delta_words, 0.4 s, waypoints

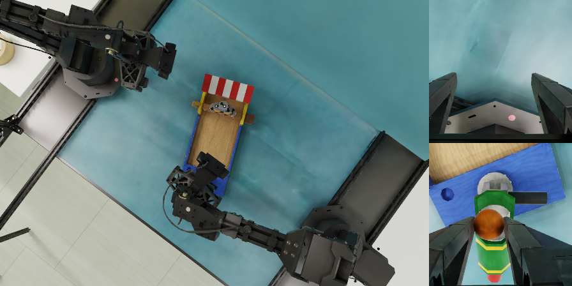R -40 948 -56, 15 97 20, 81 0 -59, 22. L -181 903 260, 19 98 -4, -23 0 -97, 58. Camera 1068, 0 100 6, 100 0 0

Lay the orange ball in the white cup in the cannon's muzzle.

R right 2 down 11 near 3 tipaway 0 close 22 L right 0 open 1
